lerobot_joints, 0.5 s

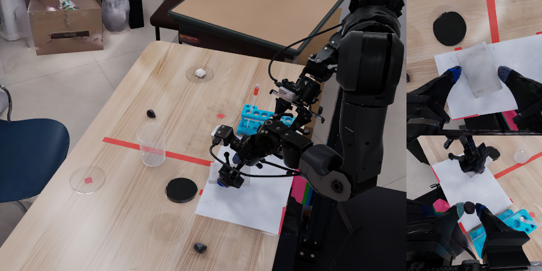R joints -15 52 -46 107 17 6 -9, 143 -52 97, 35 65 -67, 88 -48 0, 23. L joints 4 -19 38 94 -19 25 46, 242 78 49, 48 -11 -87, -20 -98 1, 75. Camera 77 856 912, 21 -70 -68, -96 -29 1
{"right_j1.pos": -15.0, "right_j2.pos": 52.4, "right_j3.pos": -46.3, "right_j4.pos": 106.9, "right_j5.pos": 16.5, "right_j6.pos": 6.5, "right_j7.pos": -9.4, "right_grip.pos": 25, "left_j1.pos": 3.9, "left_j2.pos": -19.4, "left_j3.pos": 37.7, "left_j4.pos": 94.4, "left_j5.pos": -18.7, "left_j6.pos": 24.8, "left_j7.pos": 46.4, "left_grip.pos": 81}

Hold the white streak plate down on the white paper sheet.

{"right_j1.pos": -15.0, "right_j2.pos": 52.4, "right_j3.pos": -46.3, "right_j4.pos": 106.9, "right_j5.pos": 16.5, "right_j6.pos": 6.5, "right_j7.pos": -9.4, "right_grip.pos": 0, "left_j1.pos": 13.0, "left_j2.pos": -26.6, "left_j3.pos": 35.2, "left_j4.pos": 96.1, "left_j5.pos": -21.9, "left_j6.pos": 20.5, "left_j7.pos": 36.6, "left_grip.pos": 38}
